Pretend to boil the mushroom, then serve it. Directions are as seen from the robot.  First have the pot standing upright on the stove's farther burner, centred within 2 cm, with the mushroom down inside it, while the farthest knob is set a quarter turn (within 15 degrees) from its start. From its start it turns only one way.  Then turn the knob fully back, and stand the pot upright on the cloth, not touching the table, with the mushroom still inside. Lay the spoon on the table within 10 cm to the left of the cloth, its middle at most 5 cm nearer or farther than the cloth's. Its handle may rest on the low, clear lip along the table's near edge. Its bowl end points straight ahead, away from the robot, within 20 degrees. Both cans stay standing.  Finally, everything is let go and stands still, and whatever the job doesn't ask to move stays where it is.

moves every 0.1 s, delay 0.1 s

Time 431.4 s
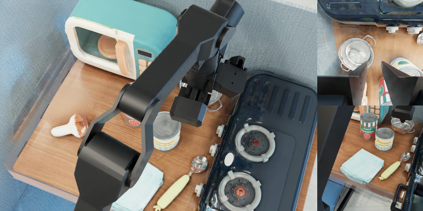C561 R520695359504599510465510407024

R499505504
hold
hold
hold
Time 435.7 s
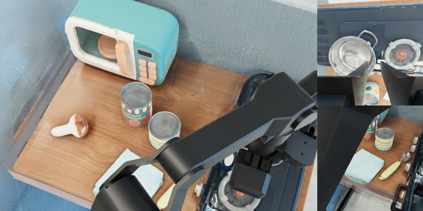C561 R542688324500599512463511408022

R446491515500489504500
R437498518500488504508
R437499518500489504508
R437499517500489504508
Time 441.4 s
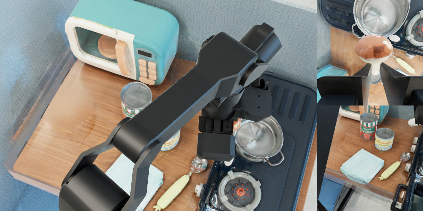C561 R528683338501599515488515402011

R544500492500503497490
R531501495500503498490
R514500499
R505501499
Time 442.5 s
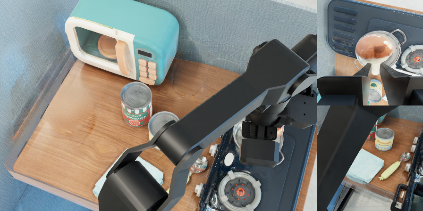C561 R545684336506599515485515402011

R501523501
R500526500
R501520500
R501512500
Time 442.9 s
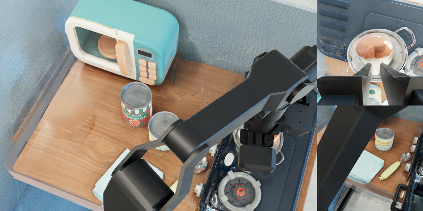C561 R545693335503599512485512402010

R500505500500500500521
R500501500500500500521
R500500500500500500519
hold
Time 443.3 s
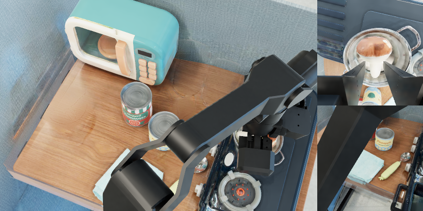C561 R545695335503599512485513402032

hold
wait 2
R499490498
R498480497
R489473502499501499500
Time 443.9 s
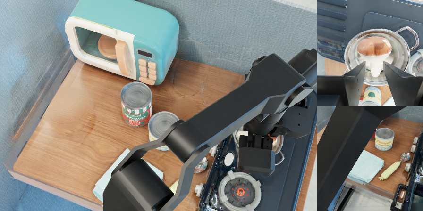C561 R545693335503599512485513402032

R480472508498502497500
R466487524491510489478
R457501535483518481478
R467527535482519479483
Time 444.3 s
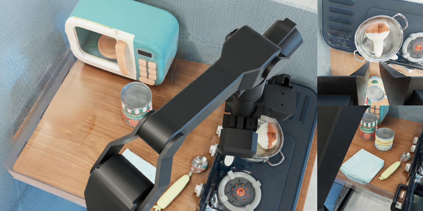C561 R535685341515599503478506403009

R483544528486516482500
R498546511491509491500
R504535505497503496500
R504517500
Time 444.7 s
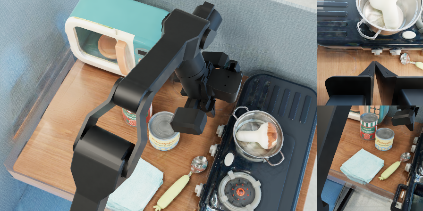C561 R527700349535592481461496408000

R502506500
hold
hold
hold
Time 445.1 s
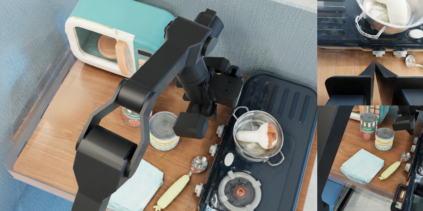C561 R528703349535592481462495408000

hold
R503501499
R506505498
R506507498
R507507498
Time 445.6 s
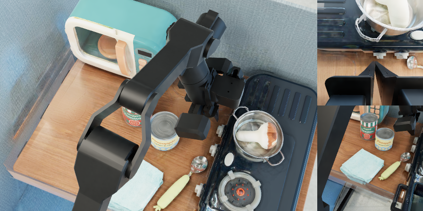C561 R530703349535592481461496408000

R503504496499500500514
R499501495499500500505
R498499495500500500506
R497500494
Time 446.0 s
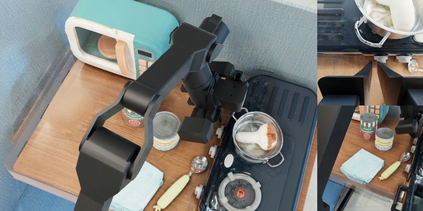C561 R531705347535591481461496408004

R497501495500500500513
R497503495500500500508
R498505497500500501506
R499504498
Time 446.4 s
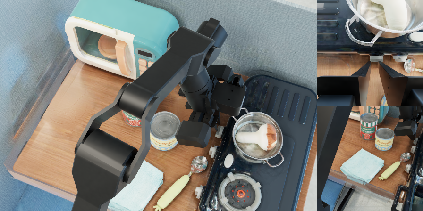C561 R530705345536592481461496408014

R500502499
R500502500
R499502499
R500502499
R499499499
R498493499
R497494496500500500516
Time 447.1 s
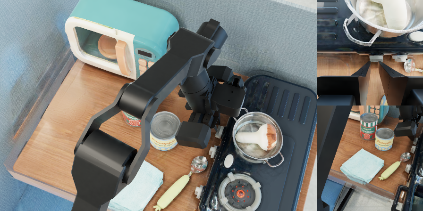C561 R530705345535592481461496408014

R497495494500500499516
R497498495500500500506
R500498499
hold
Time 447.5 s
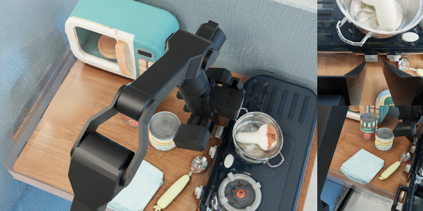C561 R528704343535592481461495408029

hold
hold
R501502499500499499500
R500506497
R500508497
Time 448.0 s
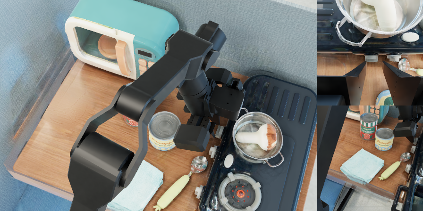C561 R529705343535592481461496408029

R500507499
R499507499
R499507499
R499507498
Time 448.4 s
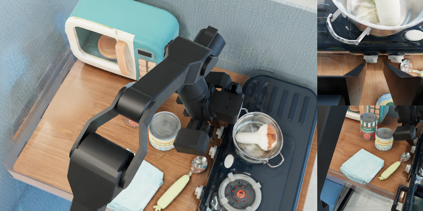C561 R529707342536592482462496408030

R499505497
R499503498
hold
hold
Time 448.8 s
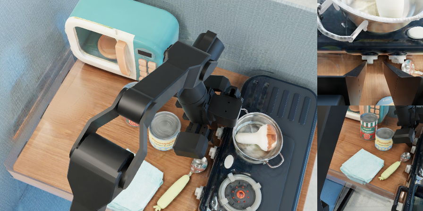C561 R528709342536592482462497408030

hold
R501496502
R501493506
R501487507
R500484505
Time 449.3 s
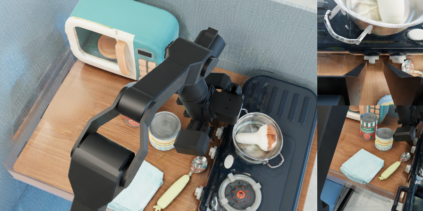C561 R529707343536592481462496408030

R500490502
R500496501
R501499501
hold
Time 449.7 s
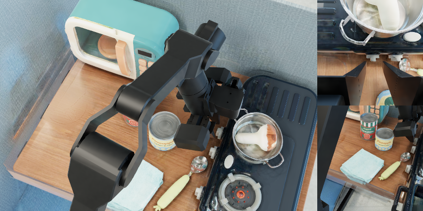C561 R529704344535592481462496408030

hold
hold
R497491501
R495482502
R490478494499491501500
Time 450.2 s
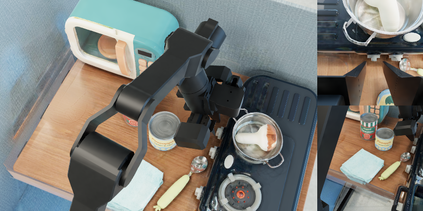C561 R528702344536592482462496408030

R485478485498482501500
R481488478497472501505
R480496475496467501505
R478500474496465502506
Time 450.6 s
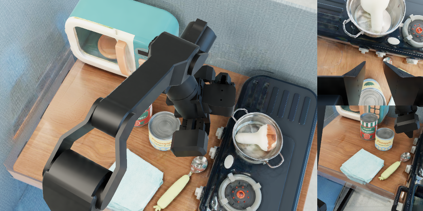C561 R522695337537592489489493401033

R479499474496465502500
R478499474497465502506
R478499474497465502500
R474504469497467502500
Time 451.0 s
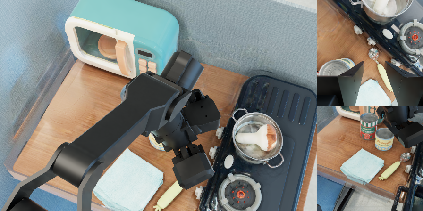C561 R514694326535594503537489408040

R471509464497470501500
R476510471498480500500
R482510478499489500500
R492505490500496500500
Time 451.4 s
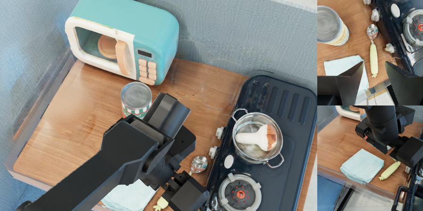C561 R504697313529595512567488427041

R497502497
hold
hold
hold
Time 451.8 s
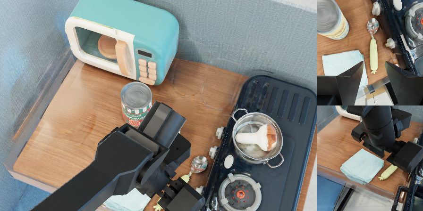C561 R503698312528595512569489428041

hold
R504509501499500499500
R508518502
R510525503498501499495
R511526504498501498495
R508520503
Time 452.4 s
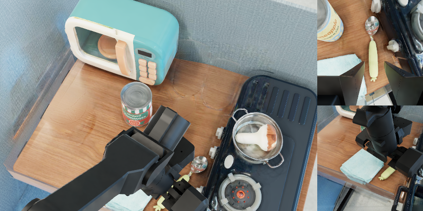C561 R506705313530595511568487428036

R505514502
R502506502500500500464
R500503501500500500464
R500501500500500500481
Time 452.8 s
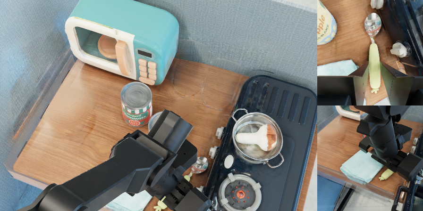C561 R507710313531594510568485428018

R500500499500500500485
R499500499500500501485
R500501499500500501485
hold
hold
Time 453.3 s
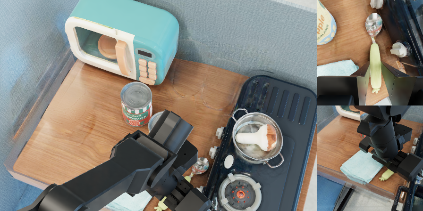C561 R507710313531595510567486428016

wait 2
R497493500
R494487499
R484475495500498499490
R476466492500496499490
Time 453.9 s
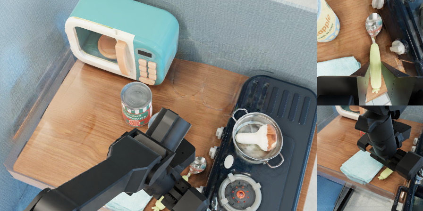C561 R505707313530595510568486428016

R457473492500491500490
R443483495501487500490
R440495512501484500490
R443501527500483500490
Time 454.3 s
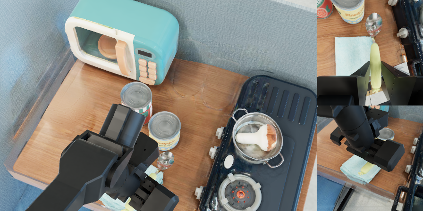C561 R488697310529595514578485439016

R448507539500485500490
R451510543500486499490
R465520533501491499490
R477528522501495500490
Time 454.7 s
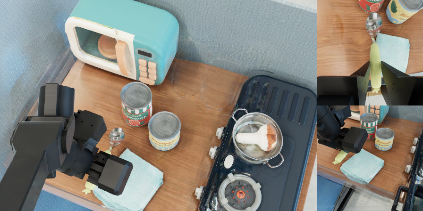C561 R468701324527594520588484456016

R490525510
R497516504
R501507500500500500518
R500503500500500500518
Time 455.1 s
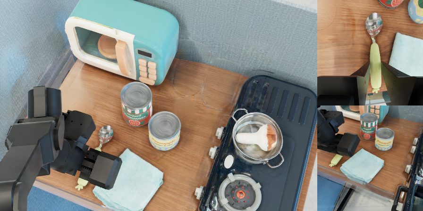C561 R464709328526594521590484459017

R500501500500500499516
hold
hold
hold
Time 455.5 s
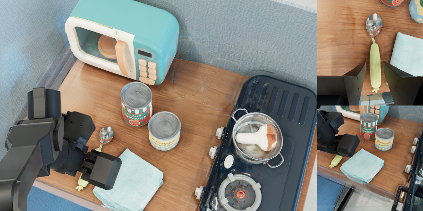C561 R464710328527594521590484459031

hold
R499490499
R498481498
R504470498501505501500
R511466496501511502500
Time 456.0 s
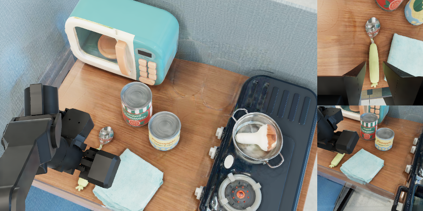C561 R464705327527594521589484458032

R529465497504522504500
R544469495505529506500
R556479494506533506500
R558486495506534506500
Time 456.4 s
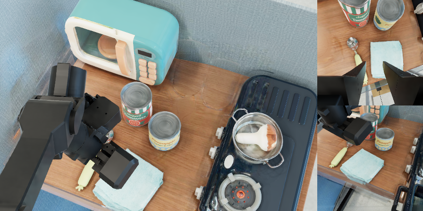C561 R477692326527595517572491431032

R559491494506534506500
R559491494506534506500
R559491494506534506495
R559491494505534506495
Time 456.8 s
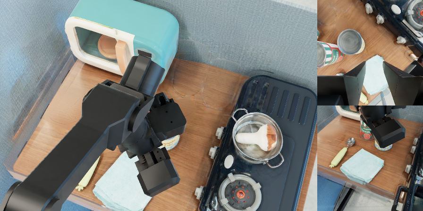C561 R500689325527596511532502405030

R560491495506534506500
R559491494506534506500
R556491495506533506500
R555492495505531506500
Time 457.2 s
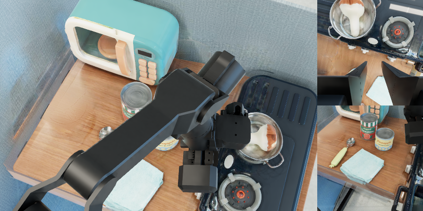C561 R524685324523597506484510402026

R542494495504524505500
R530496497503517503500
R514498500502508501500
R504499501
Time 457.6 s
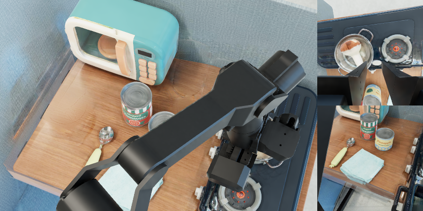C561 R539684323519598503454512412026

hold
hold
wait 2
R502509500
R504517501
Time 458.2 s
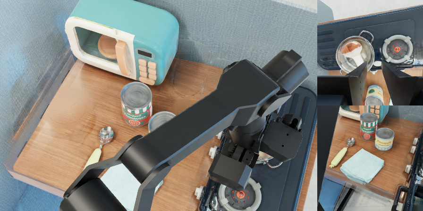C561 R540684323519598503453512413026

R504523502
R505524503
R504519502
R503513501
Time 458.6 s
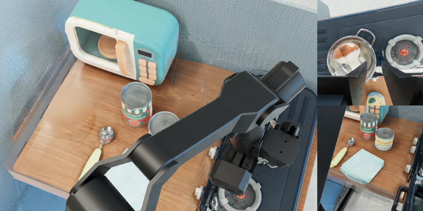C561 R541693324519598503453512413026

R501506501500500500474
R500503500500500501474
R499501500499500501489
hold
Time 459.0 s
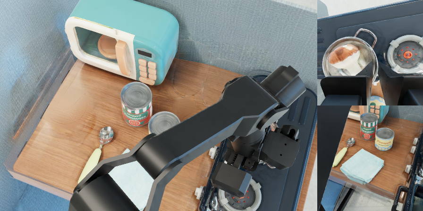C561 R542695324519598503453512413005

hold
hold
hold
R498494499500499500496
R497487499500497500496
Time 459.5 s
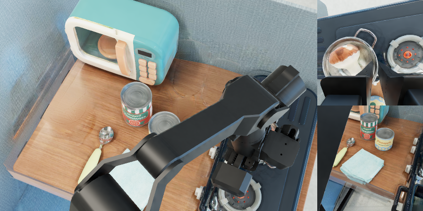C561 R542695324519598503453512413005

R483484496500487500496
R469484494501478499496
R455491491501469500496
R449496489500466500496
